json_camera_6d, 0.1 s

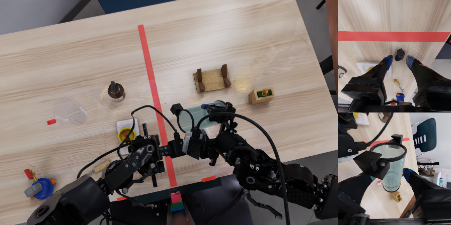R 81 14 647, -41 -48 77, 14 -87 -47, 60. L -50 128 751, 2 21 98, 20 96 -21, 34. Camera 779, 1 -21 -98
{"right": {"position": [0.081, 0.014, 0.647], "rotation": [-0.900, 0.085, -0.428, 0.139, -0.873, -0.467], "gripper": 0.060}, "left": {"position": [-0.050, 0.128, 0.751], "rotation": [0.980, -0.196, 0.021, 0.196, 0.958, -0.210], "gripper": 0.034}}

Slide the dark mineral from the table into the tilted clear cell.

{"right": {"position": [0.080, 0.013, 0.645], "rotation": [-0.897, 0.078, -0.435, 0.151, -0.870, -0.469], "gripper": 0.019}, "left": {"position": [-0.049, 0.128, 0.751], "rotation": [0.980, -0.196, 0.016, 0.195, 0.959, -0.205], "gripper": 0.000}}
